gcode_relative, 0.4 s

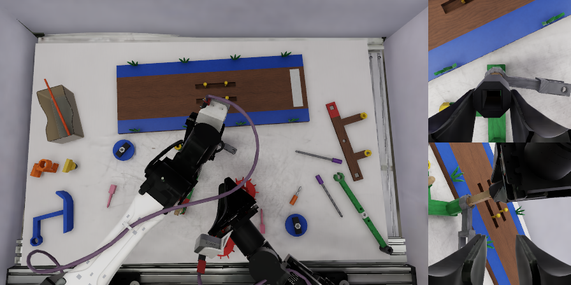R 289 -36 204, 77 61 -18, 46 -34 82, 27. L 428 7 147, 67 -26 -70, -35 -93 0, 26. Camera 310 -6 841, 13 -1 -99, 0 -100 1

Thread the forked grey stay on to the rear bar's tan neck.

T1 G91 G1 X0.0 Y0.0 Z0.0 A0.0 B0.0 C0.0 S28.1
T2 G91 G1 X0.1 Y-0.1 Z-9.2 A0.2 B0.2 C0.0 S25.0
